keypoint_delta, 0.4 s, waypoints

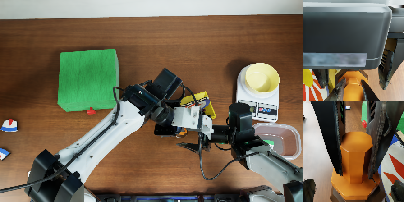R 86 788 192, -94 30 15, 16 0 99, 77. L 81 739 195, 55 83 -10, -16 -1 -99, 18. Camera 906, -1 94 35, 100 1 0

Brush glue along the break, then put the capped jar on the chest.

R500501501498500498502501506 L500500500502500513498500487
